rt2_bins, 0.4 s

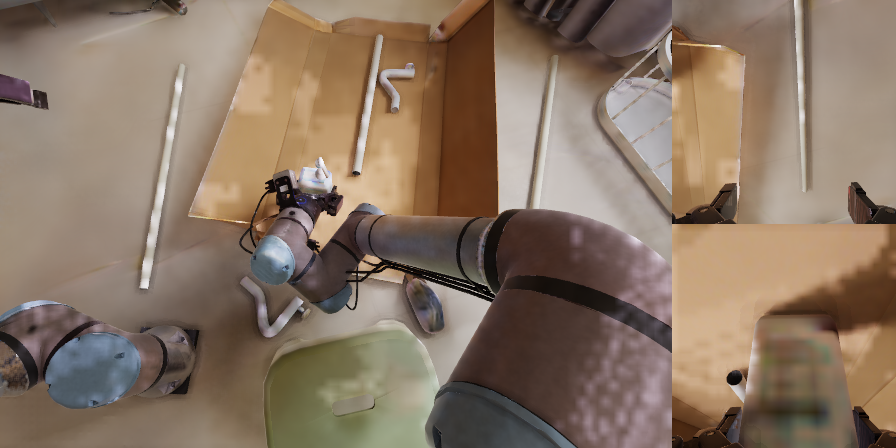R 425 79 93, 80 -15 -58, 18 98 -1, 87. L 371 488 431, 50 2 -86, -1 100 1, 88. Camera 76 1 756, 35 4 -94, 5 -100 -2

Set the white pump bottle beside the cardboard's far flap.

0 128 128 128 128 128 128 1 128 128 128 128 128 128 0
